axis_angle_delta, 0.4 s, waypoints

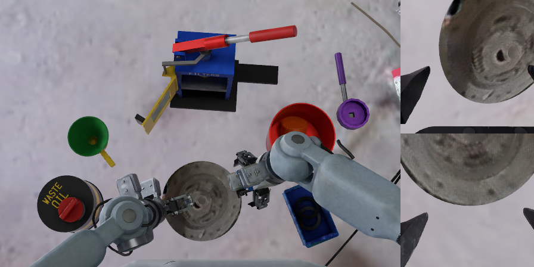R 244 -81 48, -10 28 -96, 94 34 0, 101. L 184 88 61, 11 -29 -95, 33 -89 31, 101. Camera 127 26 1329, 19 0 -98, 0 -100 0

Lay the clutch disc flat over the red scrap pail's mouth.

right position: -0.2 0.6 -3.6; rotation: 0.37 -0.89 -0.28 0.1; gripper: 10.1
left position: 0.1 -0.5 -3.7; gripper: 10.1
